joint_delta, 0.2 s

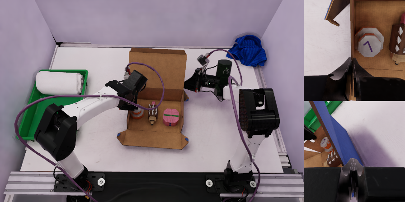R joints 4 111 60 24 -64 10, 416 -123 114, 34 92 -18, 73 -38 -56, 0. L joints -39 96 71 -42 -19 -29, 308 118 92, 50 3 -86, -7 -99 -8, 3. Camera -178 9 943, 52 1 -85, 1 -100 0

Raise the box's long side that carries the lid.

R511486489491480507500 L500500500500500501497
